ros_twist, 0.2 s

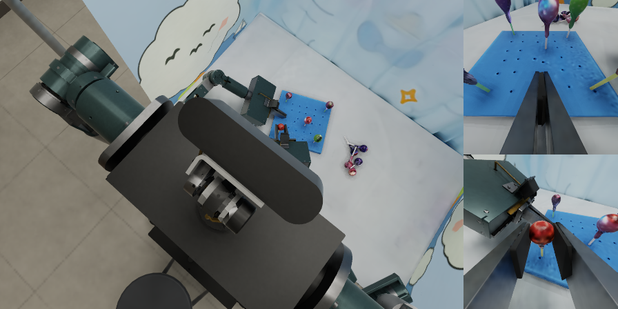R 341 52 81, 71 59 -38, 65 -76 2, 24. L 405 86 31, 33 -78 -53, -92 -39 0, 0. Camera -12 -26 1006, 18 16 -97, 65 -76 0

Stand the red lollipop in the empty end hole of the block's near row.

right_twist: {linear: {x: -0.010, y: 0.000, z: 0.001}, angular: {x: -0.04, y: 0.05, z: -0.02}}
right_gripper: {position: 0.017}
left_twist: {linear: {x: 0.000, y: 0.000, z: 0.000}, angular: {x: 0.00, y: 0.00, z: 0.00}}
left_gripper: {position: 0.000}
